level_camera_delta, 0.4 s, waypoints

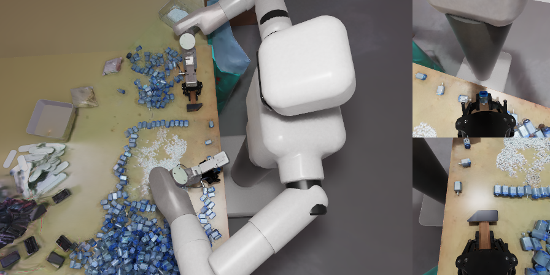R -59 1062 533, 6 82 -57, -100 0 -10, 24. L 34 1022 200, 56 78 28, 43 2 -90, 18. Camera 1080, 0 95 31, 100 0 0

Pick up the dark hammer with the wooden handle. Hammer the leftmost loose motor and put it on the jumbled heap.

R500491499500500500484 L499499498517445477486
